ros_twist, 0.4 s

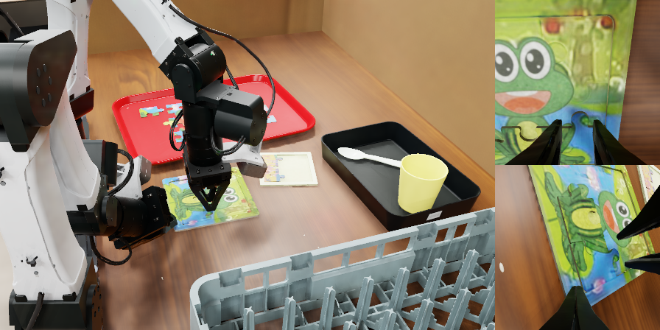R 155 0 18, 64 45 -62, 76 -31 57, 0. L 226 23 28, 2 -2 -100, -3 -100 2, 23. Camera 101 -631 570, 23 78 -58, 96 -28 0

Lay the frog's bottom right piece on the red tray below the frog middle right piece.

right_twist: {linear: {x: 0.000, y: 0.000, z: 0.000}, angular: {x: 0.01, y: 0.00, z: 0.00}}
right_gripper: {position: 0.000}
left_twist: {linear: {x: -0.001, y: 0.001, z: -0.002}, angular: {x: 0.00, y: 0.01, z: 0.00}}
left_gripper: {position: 0.024}
